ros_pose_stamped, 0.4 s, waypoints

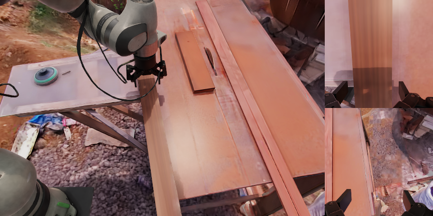R 348 -541 385, 46 0 -89, -3 -100 -2, 88. L 463 194 46, 0 0 -100, 16 -99 0, 88. Camera -132 129 726, 58 1 -82, 1 -100 0
right_pose: {position: {x: 0.3477, y: -0.5410, z: 0.3846}, orientation: {x: -0.971, y: 0.018, z: -0.238, w: 0.006}}
right_gripper: {position: 0.0882}
left_pose: {position: {x: 0.4634, y: 0.1938, z: 0.0463}, orientation: {x: 0.997, y: 0.079, z: 0.000, w: 0.002}}
left_gripper: {position: 0.0882}

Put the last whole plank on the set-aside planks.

left_pose: {position: {x: 0.4622, y: 0.1950, z: 0.1038}, orientation: {x: 0.997, y: 0.079, z: 0.002, w: -0.001}}
left_gripper: {position: 0.0879}
